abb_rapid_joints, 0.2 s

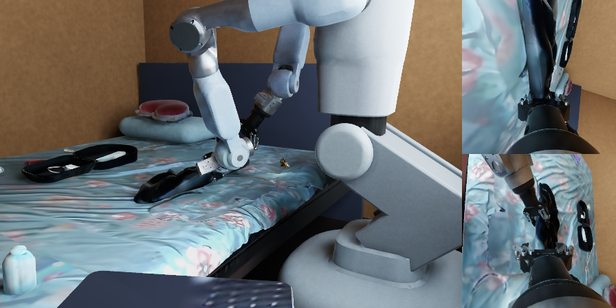R joints 45 67 -123 116 71 -23 36, 457 -88 124, 56 21 -80, 82 0 57, 92. L joints 161 76 -56 -87 138 -8 55, 516 -21 56, 71 -57 -41, 48 -3 88, 50. Camera -311 1142 433, 52 -83 -21, -85 -53 0
T_ROB_R: MoveAbsJ [45.3,67.4,-123.4,116.4,70.7,-22.7,36.0], vmax, fine, tool0;
T_ROB_R: g_MoveTo 91.9;
T_ROB_L: MoveAbsJ [161.1,75.9,-55.9,-87.4,138.4,-7.8,55.1], vmax, fine, tool0;
T_ROB_L: g_MoveTo 50.4;

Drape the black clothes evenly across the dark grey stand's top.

T_ROB_R: MoveAbsJ [48.9,62.1,-128.7,125.6,67.2,-23.3,42.2], vmax, fine, tool0;
T_ROB_R: g_MoveTo 99.1;
T_ROB_L: MoveAbsJ [154.9,74.0,-56.3,-93.8,136.2,-8.4,51.4], vmax, fine, tool0;
T_ROB_L: g_MoveTo 10.5;
